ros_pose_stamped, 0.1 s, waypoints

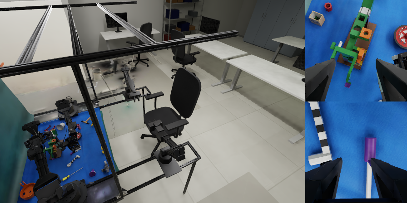R -31 102 56, 30 4 -95, 50 -86 12, 33. L 82 137 330, 18 -72 -67, -97 -24 0, 47. Camera -346 1033 1182, -32 -70 -63, -91 42 0
right_pose: {position: {x: -0.0305, y: 0.1023, z: 0.0556}, orientation: {x: 0.953, y: 0.264, z: 0.149, w: 0.022}}
right_gripper: {position: 0.0333}
left_pose: {position: {x: 0.0820, y: 0.1370, z: 0.3299}, orientation: {x: 0.718, y: -0.565, z: 0.321, w: 0.249}}
left_gripper: {position: 0.0471}

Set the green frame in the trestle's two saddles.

right_pose: {position: {x: -0.0292, y: 0.0938, z: 0.0668}, orientation: {x: 0.957, y: 0.252, z: 0.144, w: -0.030}}
right_gripper: {position: 0.0342}
left_pose: {position: {x: 0.0821, y: 0.1367, z: 0.3290}, orientation: {x: 0.719, y: -0.566, z: 0.316, w: 0.250}}
left_gripper: {position: 0.0479}
